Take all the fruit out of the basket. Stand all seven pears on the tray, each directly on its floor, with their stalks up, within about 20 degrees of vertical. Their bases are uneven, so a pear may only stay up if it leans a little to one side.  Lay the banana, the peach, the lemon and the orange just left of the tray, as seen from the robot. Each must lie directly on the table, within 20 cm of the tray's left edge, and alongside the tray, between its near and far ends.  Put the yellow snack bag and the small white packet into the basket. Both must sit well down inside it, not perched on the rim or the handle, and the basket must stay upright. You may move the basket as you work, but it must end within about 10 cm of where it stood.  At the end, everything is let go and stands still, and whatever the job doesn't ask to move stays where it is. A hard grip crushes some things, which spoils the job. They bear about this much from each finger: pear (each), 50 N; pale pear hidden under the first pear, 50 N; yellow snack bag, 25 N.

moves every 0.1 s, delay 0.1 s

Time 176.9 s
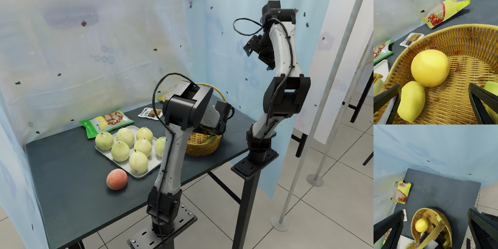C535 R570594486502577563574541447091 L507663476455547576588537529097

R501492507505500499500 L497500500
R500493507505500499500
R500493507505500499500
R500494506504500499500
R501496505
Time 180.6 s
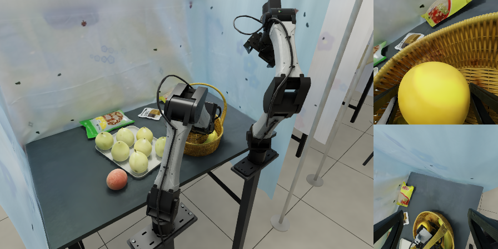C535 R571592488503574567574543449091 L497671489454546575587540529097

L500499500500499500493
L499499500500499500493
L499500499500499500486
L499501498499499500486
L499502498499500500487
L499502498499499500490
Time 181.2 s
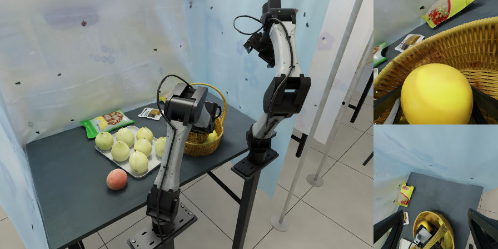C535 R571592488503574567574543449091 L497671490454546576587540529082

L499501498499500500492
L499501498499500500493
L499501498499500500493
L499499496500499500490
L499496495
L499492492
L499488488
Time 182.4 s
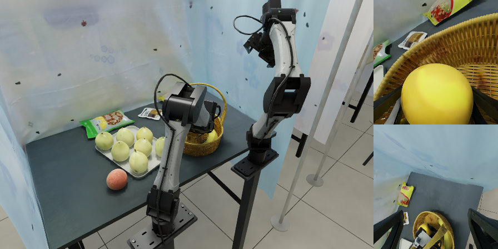C535 R571592488503574567574543449091 L496668487453548574587540529081

L502480491
L501484493
L500485494
L500485494
L500484495503499500490
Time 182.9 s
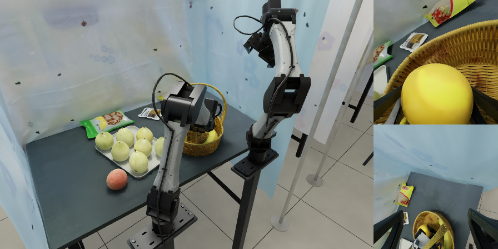C535 R571592488503574567574543449091 L497666485453548574587540528081

L500485496503499500490
L500489498
L500495499
hold
hold
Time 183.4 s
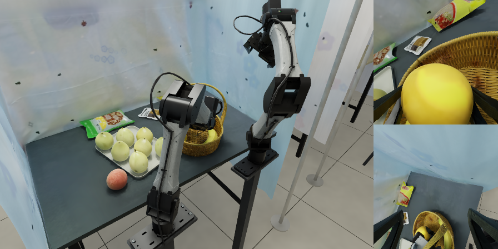C535 R571592488503574567574543449091 L497662484453546575587539530081

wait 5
L501496496502500500490
L501490492503499500490
L506485486506500499490
L510480484509500498490
L510475478511501496490
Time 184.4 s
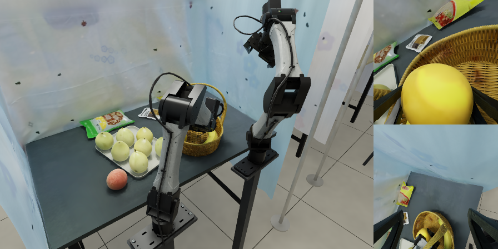C535 R571592488503574567574543449091 L497662480453546575586541530081

L509469475513501494490
L502463466515501492490
L498459459516501491490
L486462453514499489490
L477465451511498488490
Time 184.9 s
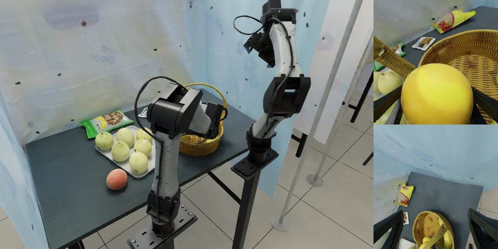C535 R571592488503574567574543449091 L499653463458540581589533530081

L462471457508495486490
L451479461504492486490
L441490470499490486490
L437500475495490486490
L437506480492492486490
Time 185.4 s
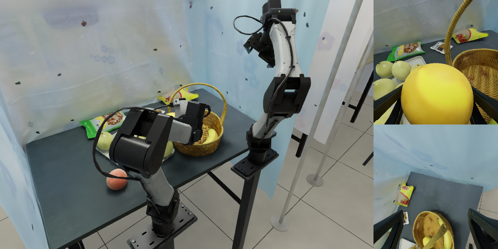C535 R571592488503574567574543449091 L480638446454536581589512545081

L439510482490493486490
L440512483489495487490
L442511484490496487490
L442506485491498489490
L443500487493499490490
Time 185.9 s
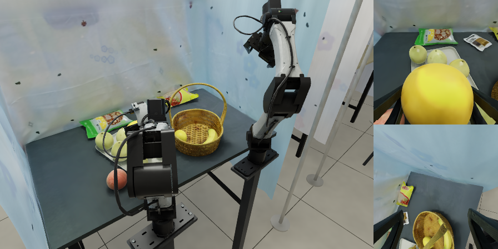C535 R571592488503574567574543449091 L448641435443551564577504564081

L442499488494500492490
L441505488493501493490
L440515488492502494490
L439519489492503495490
L452530499494504496490
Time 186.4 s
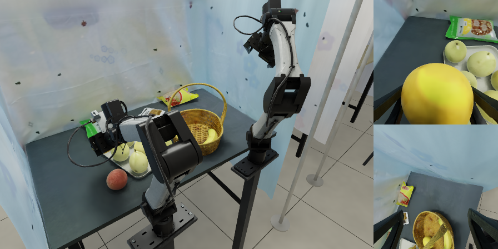C535 R571592488503574567574543449091 L420646423440564548565504576081

L464536509497505497490
L480535517501507499490
L489532519503507501490
L494527514504506502490
L495525511504505501490
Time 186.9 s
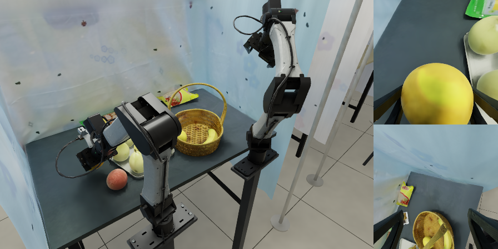C535 R571592488503574567574543449091 L410664420445574540565507576081

L496519511504505501490
L495514511504505501490
L496511509504505501490
L497511508503505500490
L498509507503505500490
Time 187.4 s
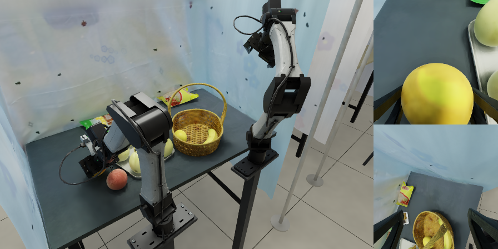C535 R571592488503574567574543449091 L411672421446574540565507576081

L498506507503504500490
L497503507503504501490
L497502507503504500490
L497503507502504500490
L498503506502504500490
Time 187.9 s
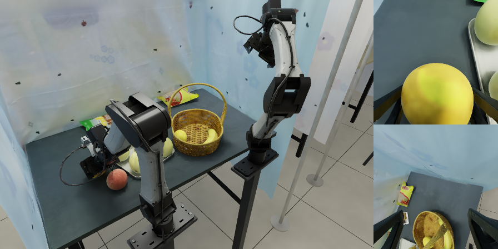C535 R571592488503574567574543449091 L411673421446574541566506575081

L498502506502504500490
L498499505502503501490
L499499503
L500499502
hold
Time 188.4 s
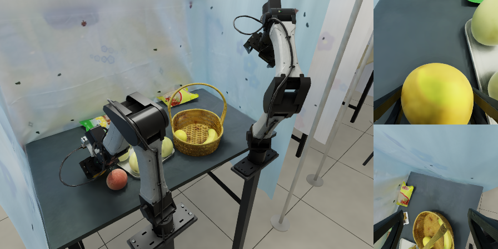C535 R571592488503574567574543449091 L410673423448573544568505573081

hold
hold
L500501499500499499518
L500501499500499499518
L500501499500499499513
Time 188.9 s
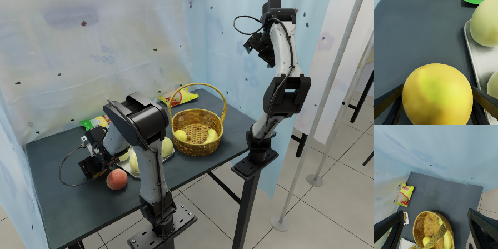C535 R571592488503574567574543449091 L410673423448573545569505573091

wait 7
L502499498
L504497497499500499500
L505495496
L506492495
L506488495
L505485496
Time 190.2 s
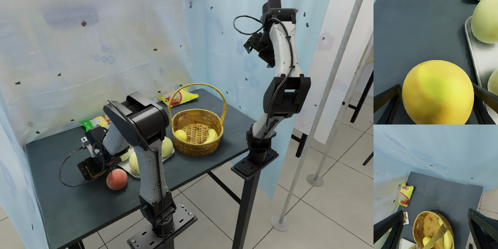C535 R571592488503574567574543449091 L411673422448574544568505573098

L506485495499500500500
L507486494
L509485493498500499500
L509483493
L512480491498500498500
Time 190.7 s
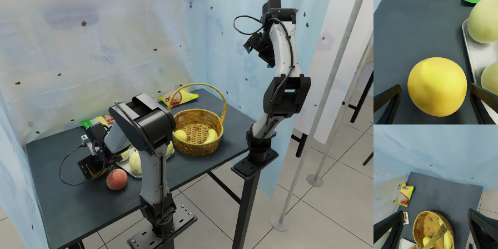C535 R571592488503574567574543449091 L413670420449574543568505573098

L514477490497500497500
L515466493498500499500
L514456497499500501500
L517443514502502506500
L520437530504504510500
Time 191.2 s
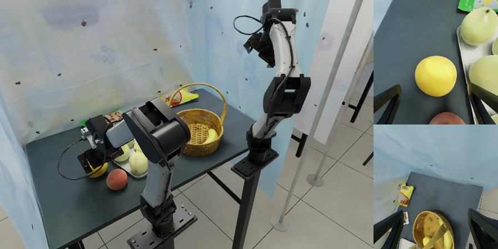C535 R571592488503574567574543449091 L416659419449574543569504573098

L533450544503507510500
L541466548502509510500
L550483542499509509500
L553491537497509509500
L555494531497509511500
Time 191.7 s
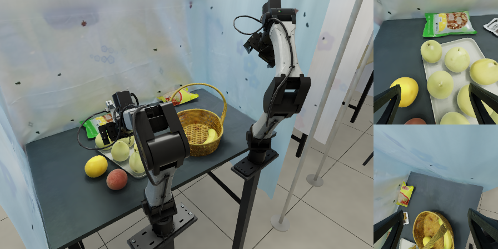C535 R571592488503574567574543449091 L434645439452567556581509558098

L557493526498509512500
L560492519499508514500
L561492515499508515500
L563496511497510517500
L563498509496511518500
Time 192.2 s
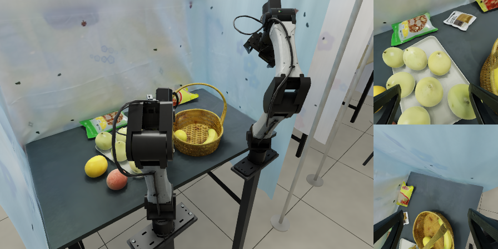C535 R571592488503574567574543449091 L464646449458564564590522537098

L562505509491514519500
L561510509486517520500
L547516507480517520500
L535519504476518519500
L520516502475515517500
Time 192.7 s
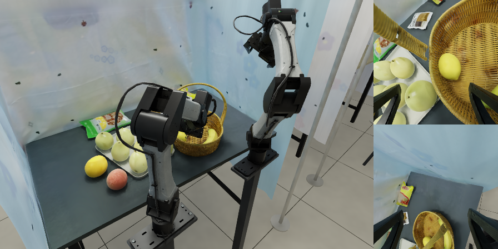C535 R571592488503574567574543449091 L493653455464567565591541508098

L513514500475514515500
L509511498478512512500
L506509497480511510500
L503508495482509508500
L501506495485508507500
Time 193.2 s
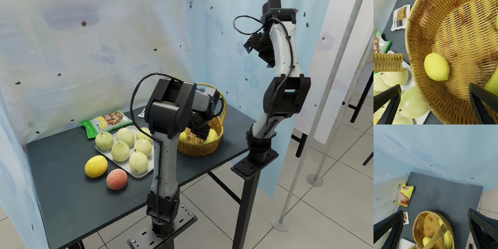C535 R571592488503574567574543449091 L498657460463576553585551486098

L500504494487507506500
L499503494489505505500
L498502495491504505500
L497502496492503505500
L496501495493503504500
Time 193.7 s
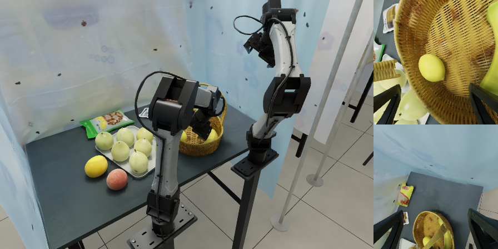C535 R571592488503574567574543449091 L500659460464580548582551476098

L496500495494502504500
L496500494495502504500
L496500495496501504500
L496500495496501504500
L497500495497501503500
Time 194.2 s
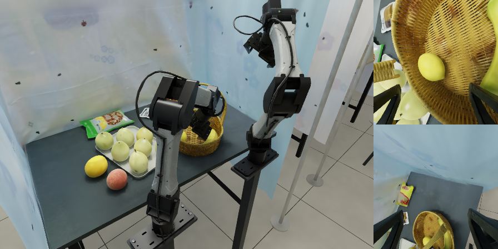C535 R571592488503574567574543449091 L500659460464581546582551473098

L497499497498501502500
L498499498
L498499499
L499498500
L499498501
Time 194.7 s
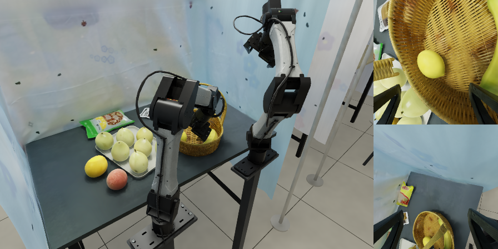C535 R571592488503574567574543449091 L499659459463582544580552471098

L499498501
L499498501
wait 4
L498501507503497500493
L497504513506495499493
L495512519507494499486
L495520524507494498486
L493525523506496498486
L492526521505497498487
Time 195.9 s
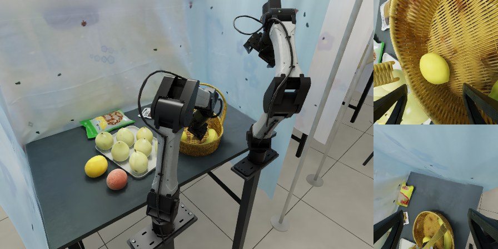C535 R571592488503574567574543449091 L496663462460580544581554475078

L492522517504498498492
L494523512
L496522508500500500500
L498522505
L498520503
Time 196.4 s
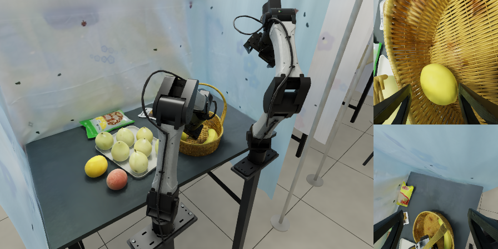C535 R571592488503574567574543449091 L492668468459579545582554480067

L498517503
L498515501
L499515499
L499515498
L500515497
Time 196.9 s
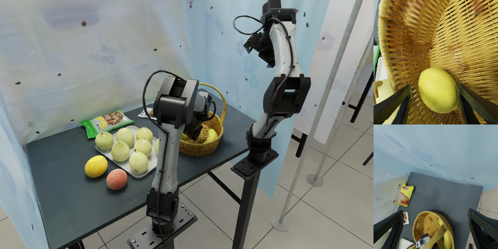C535 R571592488503574567574543449091 L492669469459579547582554480067

L500515497
L500514497
L500512497
L500508498
L500504499
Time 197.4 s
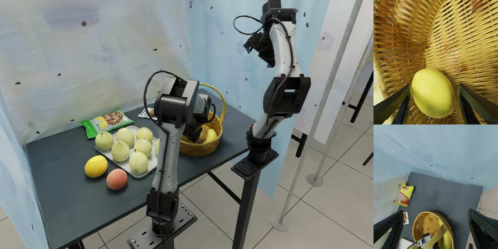C535 R571592488503574567574543449091 L492672469459579546581554479067

hold
L501501499499500499493
L501501499499500499493
L502501499499500499486
L503501499499501499486
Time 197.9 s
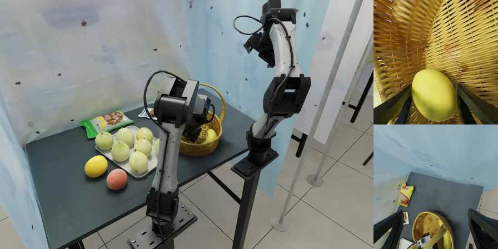C535 R571592488503574567574543449091 L491673469459579546582554480059

L503501499499501499489
L503501499499501499492
L502501499499501499493
L502501499499501499493
L503499496499500500490
L503497494
L504493491
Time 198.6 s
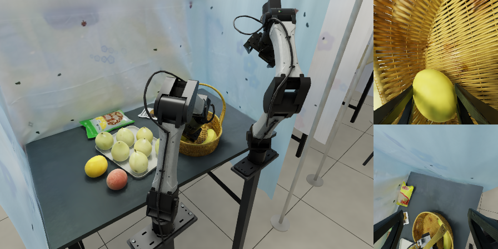C535 R571592488503574567574543449091 L491673469459579546582554480055

L505490488
L507485485
L509481481
L510478481
L508474485
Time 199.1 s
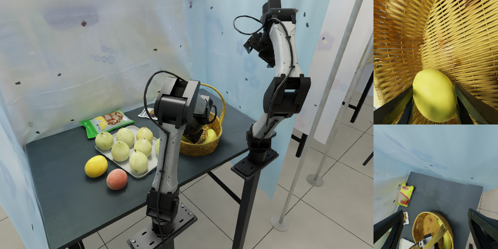C535 R571592488503574567574543449091 L493673466460580543582553477055

L504475491504499500490
L501476496505498500490
L499478499505498500490
L499480500505498500490
L499480501506498500490
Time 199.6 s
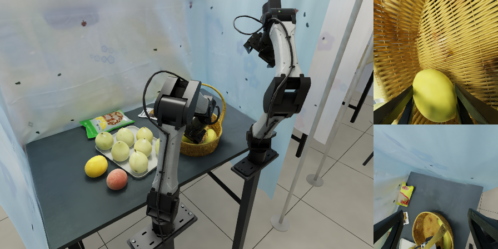C535 R571592488503574567574543449091 L495671462460582542582552476055

L499479502506499500490
L499482502506499500490
L499488501504499501490
L498496500
L497500500
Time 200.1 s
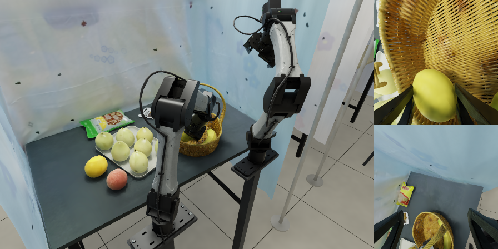C535 R571592488503574567574543449091 L496666463461580545583552479055

L497501500
L498501500
L499501500
hold
L500502500
